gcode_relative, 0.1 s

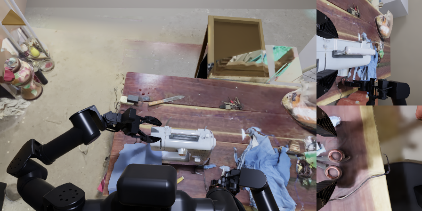R 145 -370 29, 0 0 -100, 28 96 0, 80. L 352 -35 330, -5 -89 -45, -100 8 -3, 60. Camera -17 -25 1315, 45 -1 -89, -1 -100 0

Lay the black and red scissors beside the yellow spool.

T1 G91 G1 X0.6 Y0.5 Z1.1 A-0.3 B0.3 C-2.0 S82.1
T2 G91 G1 X0.0 Y0.0 Z0.0 A0.0 B0.0 C0.0 S59.5
